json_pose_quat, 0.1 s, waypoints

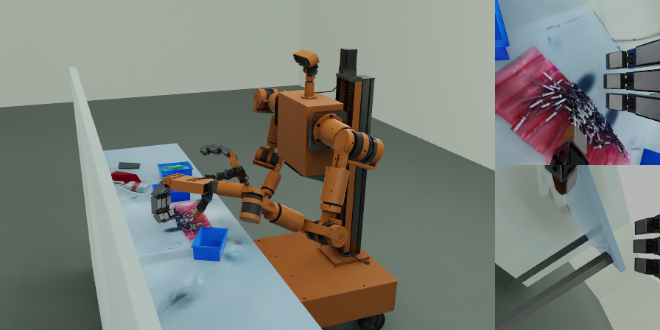R 347 -418 -72, 93 4 -37, -4 100 3, 114, tips -129 -30 147, -226 -162 111, -204 -195 108, -175 -220 96. L 630 263 39, -3 12 -99, 99 14 -1, 66, tips -133 56 132, -160 130 127, -134 157 127, -108 181 115. Base. Camera 999 1956 858, -32 -88 -34, -94 34 0
{"right": {"position": [0.347, -0.418, -0.072], "rotation": [0.563, -0.008, 0.826, 0.021], "gripper": 0.114, "thumb": [-0.129, -0.030, 0.147], "index": [-0.226, -0.162, 0.111], "middle": [-0.204, -0.195, 0.108], "ring": [-0.175, -0.220, 0.096]}, "left": {"position": [0.630, 0.263, 0.039], "rotation": [0.051, -0.655, -0.753, -0.035], "gripper": 0.066, "thumb": [-0.133, 0.056, 0.132], "index": [-0.160, 0.130, 0.127], "middle": [-0.134, 0.157, 0.127], "ring": [-0.108, 0.181, 0.115]}, "base": [0.000, 0.000, 0.000]}

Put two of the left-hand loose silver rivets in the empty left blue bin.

{"right": {"position": [0.347, -0.417, -0.073], "index": [-0.225, -0.162, 0.112], "middle": [-0.203, -0.194, 0.109]}, "left": {"position": [0.629, 0.264, 0.037], "rotation": [0.050, -0.655, -0.753, -0.034], "gripper": 0.065, "index": [-0.160, 0.131, 0.127], "middle": [-0.135, 0.158, 0.127], "ring": [-0.109, 0.182, 0.115]}}
